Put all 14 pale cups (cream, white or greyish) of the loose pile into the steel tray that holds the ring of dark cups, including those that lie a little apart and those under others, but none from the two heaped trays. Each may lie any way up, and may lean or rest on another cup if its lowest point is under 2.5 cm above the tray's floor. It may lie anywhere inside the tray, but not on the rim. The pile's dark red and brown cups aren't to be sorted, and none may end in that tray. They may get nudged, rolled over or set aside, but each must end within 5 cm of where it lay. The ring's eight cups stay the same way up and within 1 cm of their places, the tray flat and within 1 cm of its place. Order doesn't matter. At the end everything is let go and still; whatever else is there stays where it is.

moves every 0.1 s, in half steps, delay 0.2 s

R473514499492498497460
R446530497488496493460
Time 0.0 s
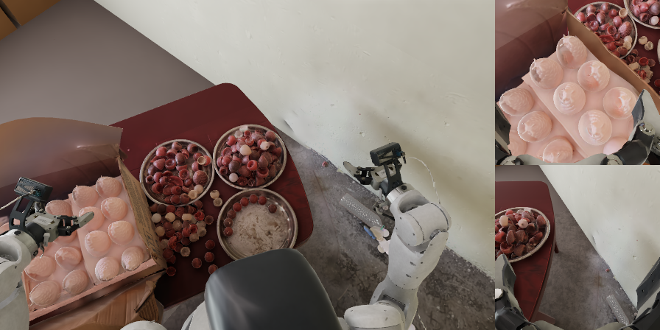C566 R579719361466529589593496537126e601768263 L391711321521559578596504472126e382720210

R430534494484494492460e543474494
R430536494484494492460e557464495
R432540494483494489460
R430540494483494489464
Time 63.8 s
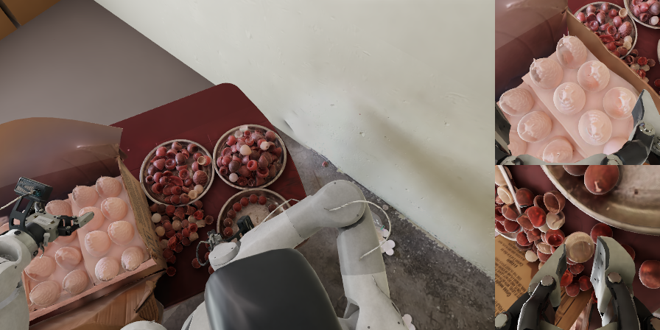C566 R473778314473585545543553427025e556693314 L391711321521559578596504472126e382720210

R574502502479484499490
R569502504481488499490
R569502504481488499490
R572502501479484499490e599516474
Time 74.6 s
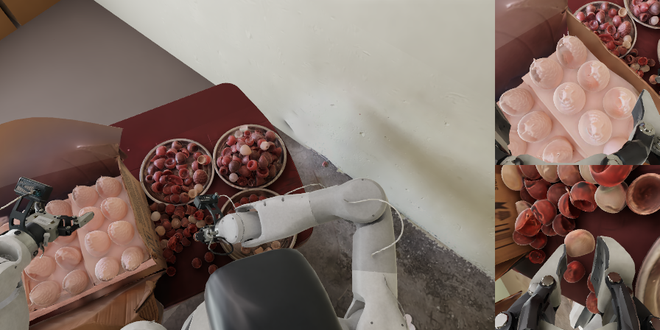C566 R459782316442581507579554531025e568697315 L391711321521559578596504472126e382720210

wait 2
R525484496501500498490
R551470493499500496490
R564462494498500495490
R538476495
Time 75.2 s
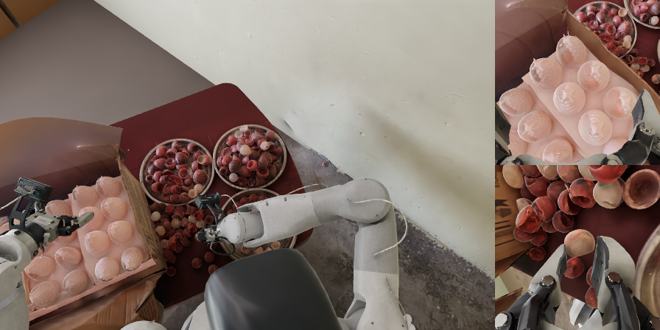C566 R462780316442581508579553530025e570695315 L391711321521559578596504472126e382720210

R542490496499500496490e541498492
R562500493496500492490e553500490
R575502493495502492490
R553502496496502494490
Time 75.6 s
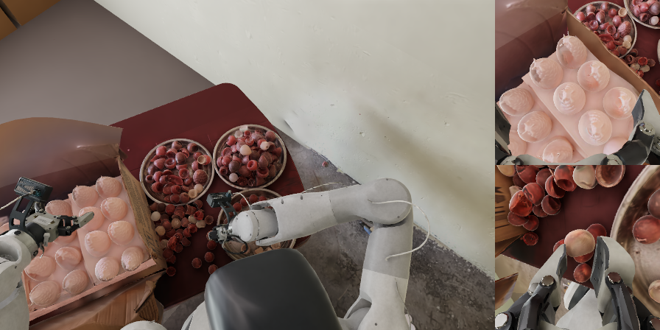C566 R472775315445583506581551529025e579691313 L391711321521559578596504472126e382720210

R551502506496502492490
R564502513497500490490
R576502519497502490490
R553502513496502492490
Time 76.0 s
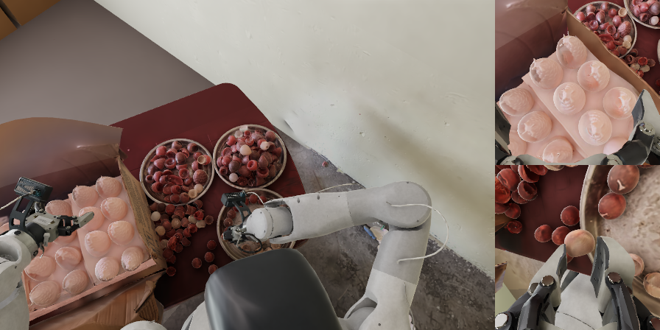C566 R484775315449586504583548527025e589690310 L391711321521559578596504472126e382720210

R551502517496502492490
R563502521496500492490
R575502528497502490490e548498475
R551502519496502492490e531502484
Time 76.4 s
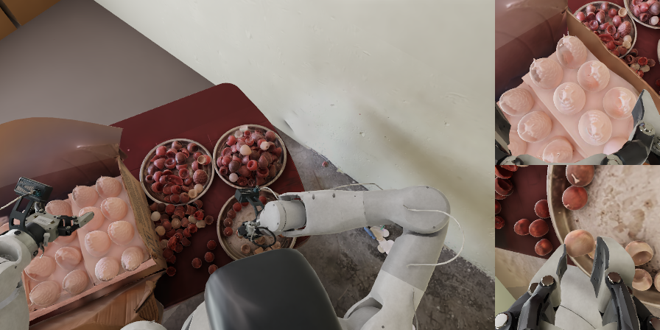C566 R495775318454589502586544525025e596687306 L391711321521559578596504472126e382720210

R549502518496504492490
R562502523496502492490
R574502529495502490490
R552502521496502492490
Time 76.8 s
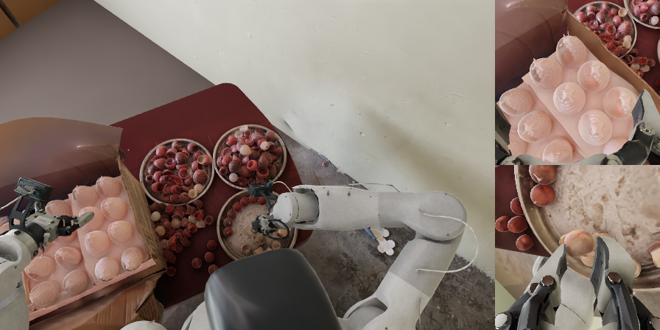C566 R507775321459591500588540523025e603686302 L391711321521559578596504472126e382720210

R550502520498504493490
R563504521496502492490
R567504527496502492490
R552504521498502493490e520508486
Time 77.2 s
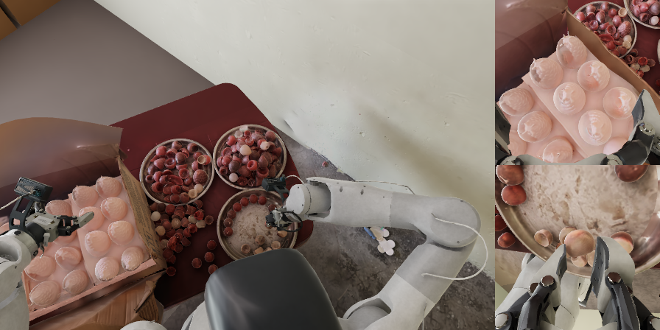C566 R518776325463593497591536522025e608685298 L391711321521559578596504472126e382720210

R527520512498502495490e508516501
R509530505
R503534503497500497490
R504530501
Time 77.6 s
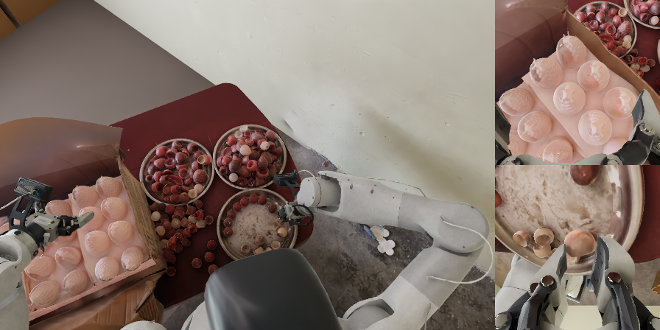C566 R526778329467594496592533520025e611685296 L391711321521559578596504472126e382720210

R504524501499502496490
R504520501
R504516501
R504516501
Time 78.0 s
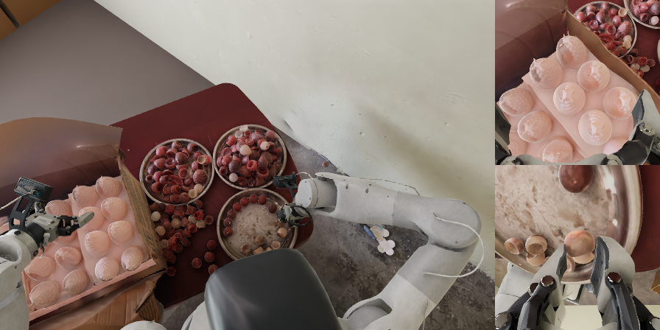C566 R527782329468595496593532519025e609687298 L391711321521559578596504472126e382720210

R504516501
R504516501499500497490
R504514501
R502508501
